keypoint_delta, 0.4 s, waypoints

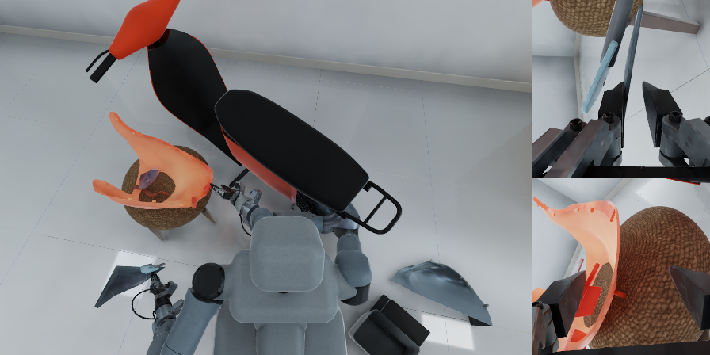R -252 1114 552, -72 25 64, 54 79 30, 70. L -547 1300 189, -51 34 79, 29 93 -21, 15. Camera 1587, -2 88 47, 100 2 0

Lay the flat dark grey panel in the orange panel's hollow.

R500500500498497498502504501 L511343547505479513516507507
